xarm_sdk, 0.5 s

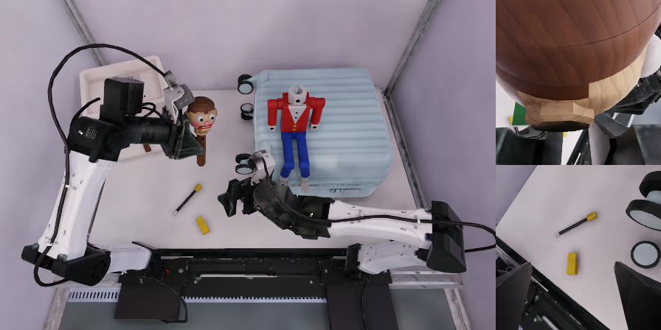R 161 41 245, 68 65 -33, 54 -75 -38, 84. L 214 120 386, 32 -80 -50, -83 -49 25, 20. Camera -198 -24 971, 52 4 -85, 1 -100 -4
right.set_servo_cartesian([160.5, 41.1, 245.0, -130.9, -59.9, -9.3])
right.set_gripper_position(837)
left.set_servo_cartesian([213.5, 119.6, 386.2, 153.5, -55.9, -37.1])
left.set_gripper_position(199)

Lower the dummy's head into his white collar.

right.set_servo_cartesian([172.2, 29.9, 387.3, -93.1, -63.5, -27.5])
right.set_gripper_position(846)
left.set_servo_cartesian([205.2, 118.6, 395.0, 152.9, -56.4, -38.6])
left.set_gripper_position(0)
